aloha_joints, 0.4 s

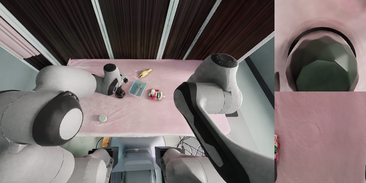R joints 0 -41 -1 -154 -1 112 44, 322 -252 309, -2 0 -100, -100 -2 2, 85. L joints 1 17 -12 -137 8 153 -21, 489 147 63, -1 0 -100, -67 -74 1, 85. Camera 119 -5 877, 42 0 -91, 0 -100 0
[0.013, 0.303, -0.209, -2.388, 0.144, 2.674, -0.360, 1.00, 0.005, -0.718, -0.011, -2.693, -0.011, 1.951, 0.773, 1.00]

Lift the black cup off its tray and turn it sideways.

[-0.005, 0.361, -0.190, -2.367, 0.169, 2.716, -0.382, 1.00, 0.005, -0.718, -0.011, -2.693, -0.011, 1.951, 0.773, 1.00]
